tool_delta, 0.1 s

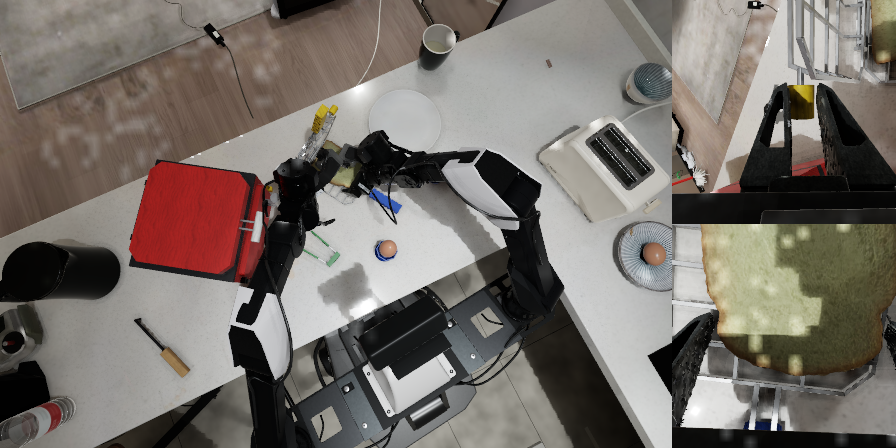R 54 849 286, -46 85 25, 48 0 88, 101. L -87 706 264, -15 62 77, 63 66 -41, 16. Camera 865, 0 98 18, 100 0 0

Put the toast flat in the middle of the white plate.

R502500504499501500474 L500500500500500500496
